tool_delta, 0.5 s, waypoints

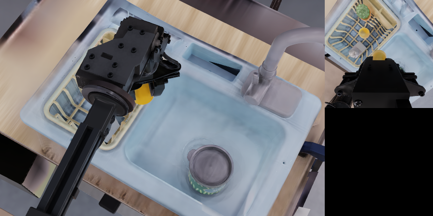R -28 566 261, 0 100 9, 98 -1 22, 21. Camera 740, 0 93 38, 100 0 0

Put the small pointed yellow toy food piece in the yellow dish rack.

R534418526504493465479
